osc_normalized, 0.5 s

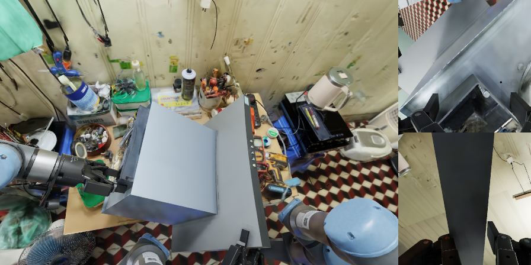R 106 -27 395, 88 -44 17, 30 80 53, 39. L 304 299 381, -16 -80 -58, 70 33 -64, 87. Camera 122 165 979, 46 -16 -87, -17 -98 9

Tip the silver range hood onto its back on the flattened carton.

[0.065, -0.033, 0.065, -0.014, 0.027, 0.030, 1.00, 0.058, -0.023, 0.064, -0.057, 0.057, -0.037, -0.99]
